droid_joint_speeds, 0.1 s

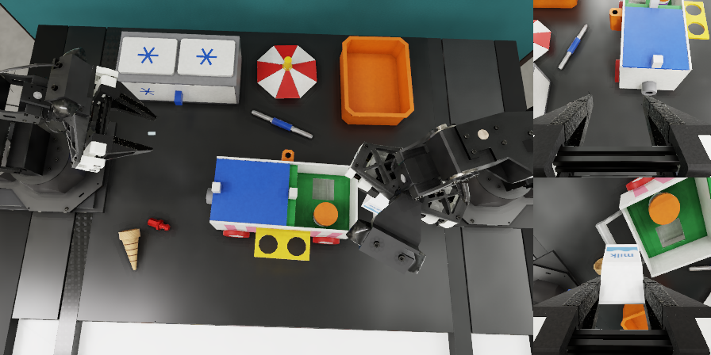R joints 18 -8 8 0 92 -44, -96 -174 238, 0 -1 -100, 46 89 -1, 37. L joints 0 -54 56 0 34 0, -1 206 232, -1 -82 -58, -100 1 0, 49. Camera -219 13 791, 26 0 -97, 3 -100 1

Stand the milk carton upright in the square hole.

[-0.28, 0.23, -0.23, 0.01, -0.01, -0.66, 1.00, 0.00, 0.00, 0.00, 0.00, 0.00, 0.00, 0.16]
